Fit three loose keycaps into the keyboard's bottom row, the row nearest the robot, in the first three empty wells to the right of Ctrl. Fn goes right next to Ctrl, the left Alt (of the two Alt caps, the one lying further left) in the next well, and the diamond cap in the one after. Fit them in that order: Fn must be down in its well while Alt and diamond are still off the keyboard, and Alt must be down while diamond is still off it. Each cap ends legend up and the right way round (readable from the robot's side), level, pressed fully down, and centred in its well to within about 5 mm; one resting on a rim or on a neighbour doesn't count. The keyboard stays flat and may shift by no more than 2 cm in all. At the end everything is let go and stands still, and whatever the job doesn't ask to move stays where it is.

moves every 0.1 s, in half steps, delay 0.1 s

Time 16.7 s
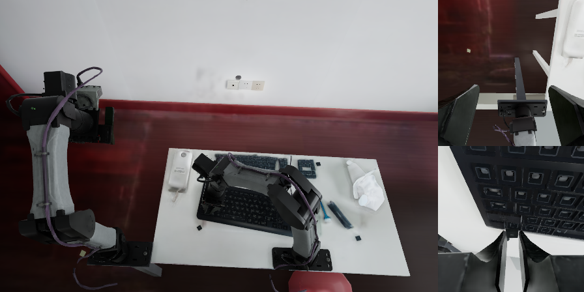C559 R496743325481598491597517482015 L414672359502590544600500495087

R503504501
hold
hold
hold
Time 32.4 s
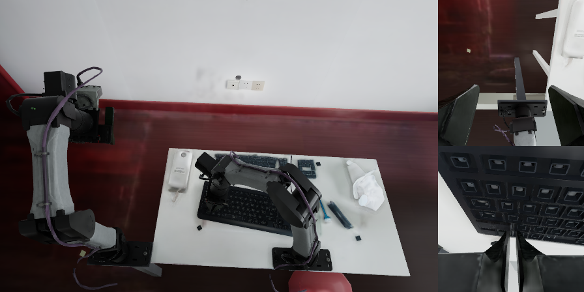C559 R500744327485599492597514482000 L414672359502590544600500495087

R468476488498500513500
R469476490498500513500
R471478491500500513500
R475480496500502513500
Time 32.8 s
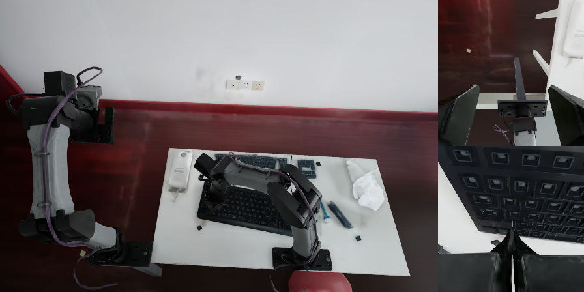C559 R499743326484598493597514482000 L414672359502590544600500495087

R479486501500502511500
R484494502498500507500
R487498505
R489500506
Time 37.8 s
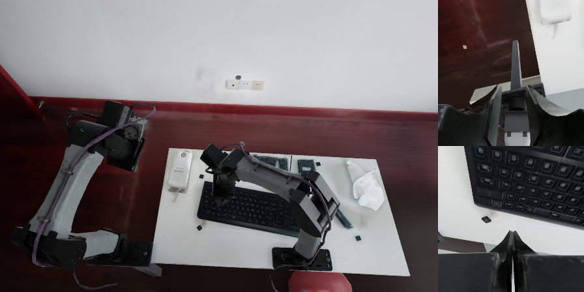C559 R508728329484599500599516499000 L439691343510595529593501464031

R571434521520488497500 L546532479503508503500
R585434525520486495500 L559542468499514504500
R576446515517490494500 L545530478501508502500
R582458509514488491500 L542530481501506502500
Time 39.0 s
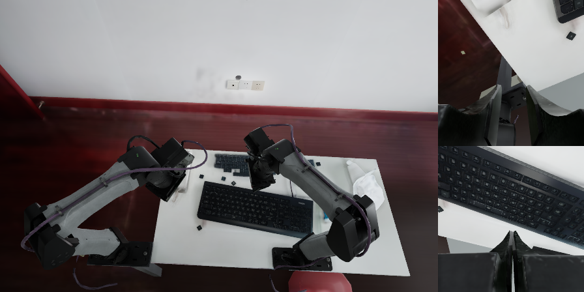C559 R539715337485598516598512518000 L465708327512598518579501439031

R584468504516484490500 L554544479497510503500
R597466504516484490500 L563552467496516506500
R577468500514486493500 L547544477496510506500
R577468500514484493500 L547546477495510504500
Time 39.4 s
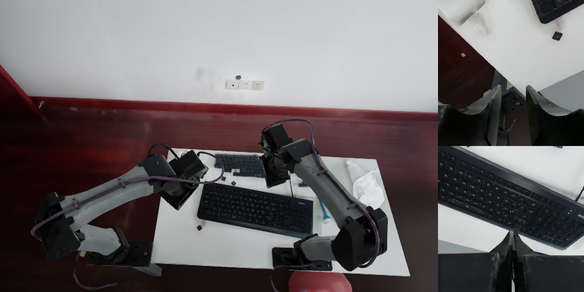C559 R551712340486597521597508523000 L473715322511598514573502432031

R580468499514482493500 L551550475495512504500
R592466501514482493500 L559560464493518505500
R566470495511484494500 L542548474495512504500
R553472494509482497500 L539550478494512502500
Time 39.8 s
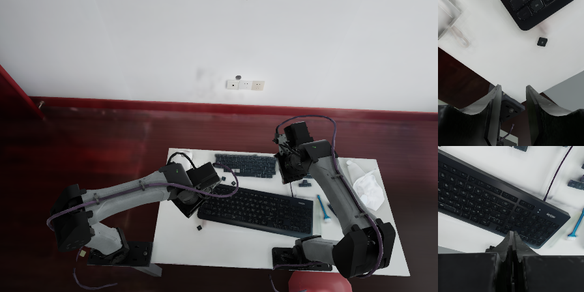C559 R564710342490596526596502528000 L481722318510599511567502425031

R543472495510482499500 L539550478492512503500
R545470496511486500500 L541558473491516503500
R535468496511488500500 L531550474491514503500
R521470494511488502500 L524542479492514503500
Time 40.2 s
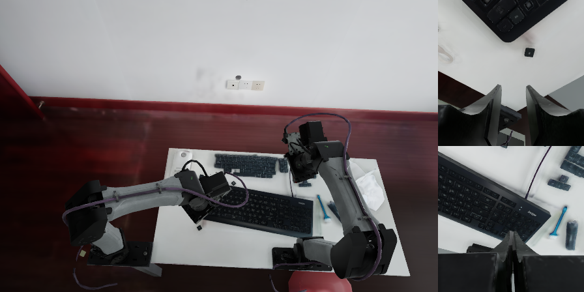C559 R572709343490596527594500534000 L487729316509599508562501422031

R513470495510490503500 L519536483492512503500
R509470497510494503500 L515538482493514505500
R507470495510496503500 L511534483493512505500
R505470496510498503500 L509528484494512502500
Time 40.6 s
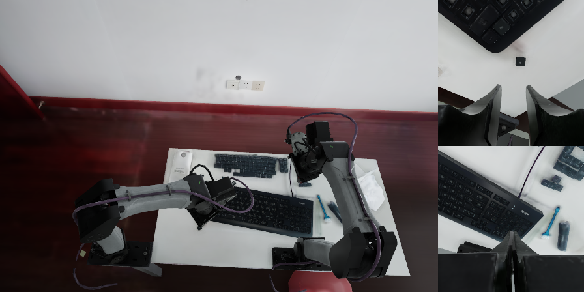C559 R574709343490596527593499538000 L490733315509599506559500419031

R505470496510498503500 L505526485494510502500
R502470495510498503500 L503526486495510504500
R501470496510500503500 L501528485494510506500
R499470496510500503500 L503530484494510506500
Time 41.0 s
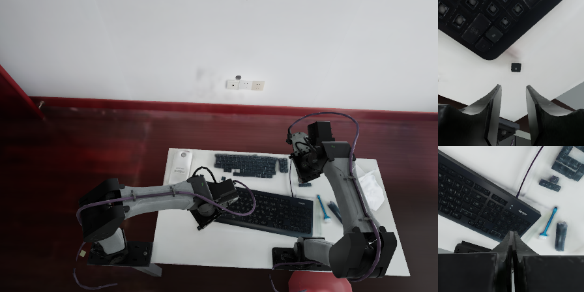C559 R574709343489595528592499539000 L492735314509599505556499417031

R498470494508502504500 L499524485493508505500
R498470494508502504500 L498516488495506504500
R499472496508502504500 L496512489495506504500
R500480500507500502500 L494512489495504504500
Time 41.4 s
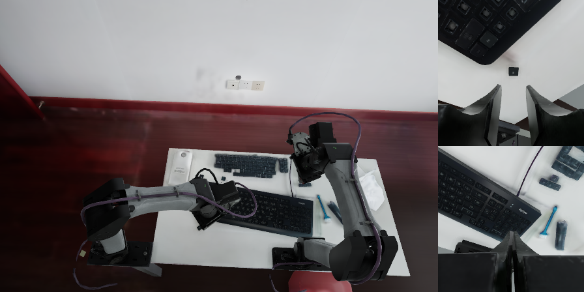C559 R574706342488594531592499538000 L492736313510599504555498416031

R499490503 L494512489495504504500
L494512489496504506500
L492512490496504506500
L493510492
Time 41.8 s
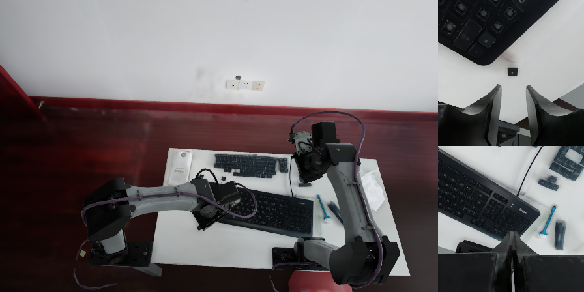C559 R574705342488594532592499538000 L492737313509600503554498416031

L494504496
hold
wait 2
L505502502501500497494
L510504505502498495494
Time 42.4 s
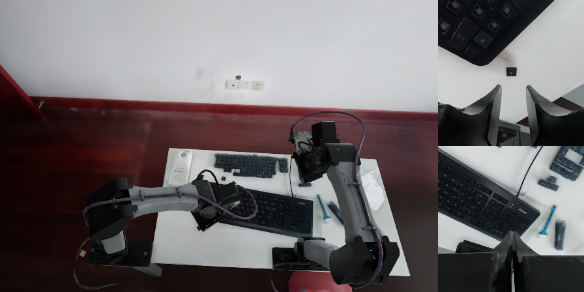C559 R574705342488594532592499538000 L492738312508600502553497415027

L508510504502498499500
L503516503501498502500
L498522501498498507500
L496524501498498507500
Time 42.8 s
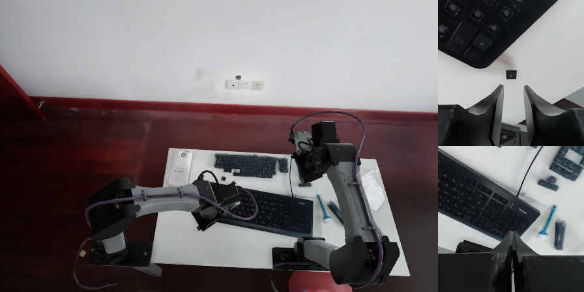C559 R574705342488594532592499538000 L492740312506600501553498415025

L498516501
L498514501499498504500
L496514501499498504500
L496516499498498507500
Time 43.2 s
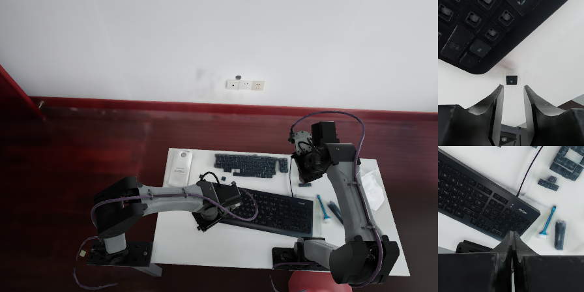C559 R574705342488594531592499538000 L492743312504600500553498415025

L494516500498498507500
L494516500500498506500
L496510501
L496508501501498504500
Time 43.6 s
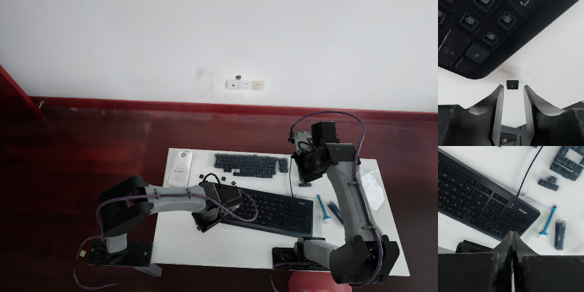C559 R574705342488594531592499538000 L491746312500600499553499415025

L496508501
L496506501
L499504503
hold
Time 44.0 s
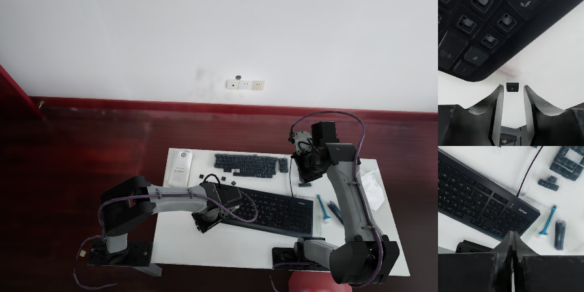C559 R574705342488594531592499538000 L490746312500600499553499415025

hold
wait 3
L499498503500500500484
L500498500500500500484
L500498500500500500491
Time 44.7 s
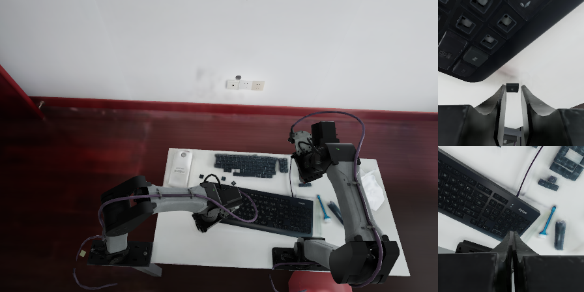C559 R574705342488594531592499538000 L490747311499600499553499415014

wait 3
L500496500500502500505
L500492500499506498500
L500482500499516496500
L500470500497524492500
L504456501498536488500
